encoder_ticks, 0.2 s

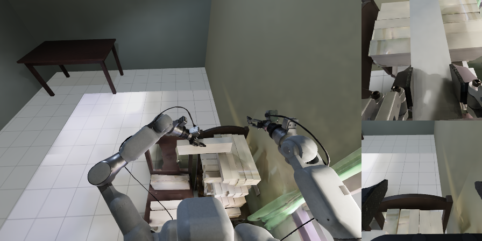R joints -36 -59 27 105 153 -35 7, 498 -350 889, 90 0 -44, 0 -100 -1, 100. L joints -55 -56 64 -84 -79 42 55, 477 -91 698, 0 -75 -67, -100 0 1, 36. Camera -47 55 1485, 67 -1 -74, -4 -100 -2
1635,1382,2360,3244,3794,1655,2126,100,1417,1410,2773,1096,1151,2523,2677,36

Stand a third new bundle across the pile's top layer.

1635,1382,2360,3244,3794,1655,2126,100,1390,1299,2795,1158,1084,2523,2616,0
